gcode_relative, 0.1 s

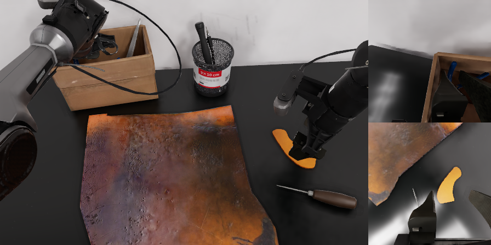R 396 -197 54, 15 17 -97, 83 -55 3, 73. L 596 247 108, 53 34 -78, 30 -93 -20, 31. Camera 40 30 575, 61 -1 -79, -4 -100 -2

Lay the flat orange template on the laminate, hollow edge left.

T1 G91 G1 X0.5 Y-0.1 Z0.0 A0.0 B0.0 C0.0 S73.5
T2 G91 G1 X0.0 Y0.0 Z0.0 A0.0 B0.0 C0.0 S31.7
